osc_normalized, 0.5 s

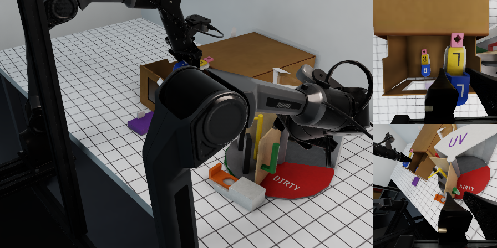R 343 -181 204, 32 71 -63, 48 -70 -53, 32. L 413 225 177, 35 -1 -93, -3 -100 0, 46. Camera -207 -587 626, 51 68 -53, 80 -60 0

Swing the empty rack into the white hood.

[0.005, -0.019, -0.083, -0.248, -0.308, 0.388, 0.36, 0.000, 0.000, 0.000, 0.000, 0.000, 0.000, 1.00]
